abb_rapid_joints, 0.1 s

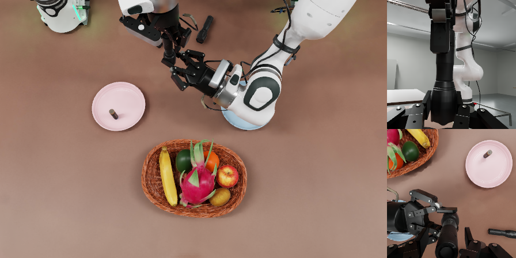R joints 42 8 10 -97 0 105 83, 365 -48 352, -1 -1 -100, -50 -87 1, 57. L joints -23 41 -13 -107 -100 85 146, 360 -52 281, -44 -84 32, -89 46 -1, 38. Camera 856 33 1050, -33 -2 -94, 0 100 -2
T_ROB_R: MoveAbsJ [42.0,7.9,10.1,-97.4,-0.2,105.0,82.8], vmax, fine, tool0;
T_ROB_R: g_MoveTo 57.4;
T_ROB_L: MoveAbsJ [-22.7,40.6,-13.3,-107.5,-99.7,84.9,146.4], vmax, fine, tool0;
T_ROB_L: g_MoveTo 37.5;

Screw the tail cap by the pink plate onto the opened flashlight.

T_ROB_R: MoveAbsJ [42.0,7.5,10.1,-96.8,0.1,104.4,82.6], vmax, fine, tool0;
T_ROB_R: g_MoveTo 58.1;
T_ROB_L: MoveAbsJ [-22.8,41.8,-13.1,-106.9,-99.6,85.1,146.4], vmax, fine, tool0;
T_ROB_L: g_MoveTo 0.0;
